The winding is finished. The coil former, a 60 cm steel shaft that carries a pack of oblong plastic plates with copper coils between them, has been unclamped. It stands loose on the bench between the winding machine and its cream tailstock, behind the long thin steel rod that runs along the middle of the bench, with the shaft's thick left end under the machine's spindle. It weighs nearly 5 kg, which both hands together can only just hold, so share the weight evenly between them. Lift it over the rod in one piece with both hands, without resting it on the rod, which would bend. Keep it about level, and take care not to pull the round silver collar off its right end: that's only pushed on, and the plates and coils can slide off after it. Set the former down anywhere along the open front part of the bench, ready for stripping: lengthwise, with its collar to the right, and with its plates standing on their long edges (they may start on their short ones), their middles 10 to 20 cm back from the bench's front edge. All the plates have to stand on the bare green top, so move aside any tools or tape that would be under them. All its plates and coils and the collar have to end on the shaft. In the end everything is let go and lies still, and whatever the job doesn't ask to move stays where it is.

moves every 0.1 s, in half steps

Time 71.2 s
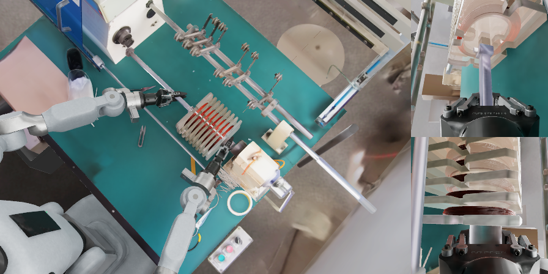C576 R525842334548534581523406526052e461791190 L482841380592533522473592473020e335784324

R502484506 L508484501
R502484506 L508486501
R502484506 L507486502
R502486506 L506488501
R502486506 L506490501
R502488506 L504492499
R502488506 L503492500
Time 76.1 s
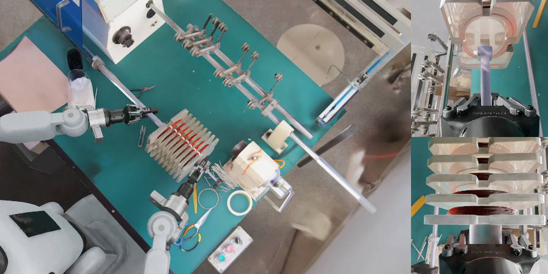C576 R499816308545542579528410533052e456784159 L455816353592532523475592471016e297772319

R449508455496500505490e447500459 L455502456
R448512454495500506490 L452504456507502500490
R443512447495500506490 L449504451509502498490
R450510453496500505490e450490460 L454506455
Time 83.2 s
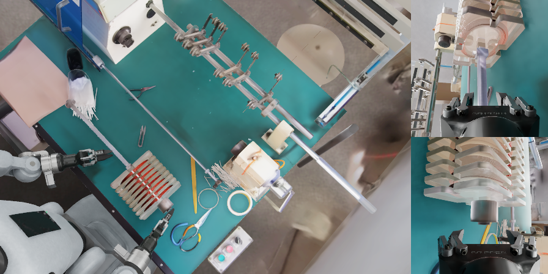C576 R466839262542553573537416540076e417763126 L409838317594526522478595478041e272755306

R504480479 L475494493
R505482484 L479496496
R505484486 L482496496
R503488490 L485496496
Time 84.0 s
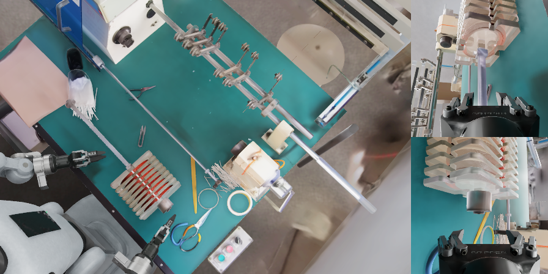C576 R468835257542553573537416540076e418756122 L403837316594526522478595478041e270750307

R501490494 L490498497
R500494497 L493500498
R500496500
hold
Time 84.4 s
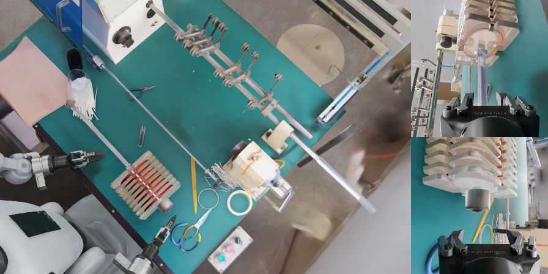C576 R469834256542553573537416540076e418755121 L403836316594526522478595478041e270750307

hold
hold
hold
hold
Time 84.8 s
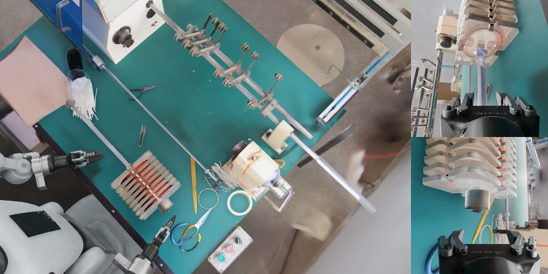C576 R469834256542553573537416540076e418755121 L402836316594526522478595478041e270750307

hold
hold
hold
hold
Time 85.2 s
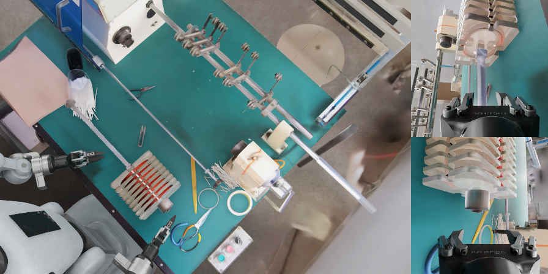C576 R469834256542553574537416540076e418755121 L402836316594526522478595478041e270750307

hold
hold
hold
hold
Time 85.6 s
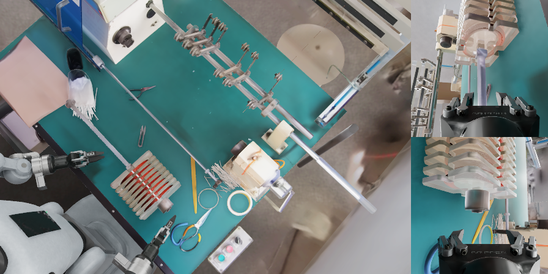C576 R469834256542553574537416540076e418755121 L402836316594526522478595478041e270750307

done
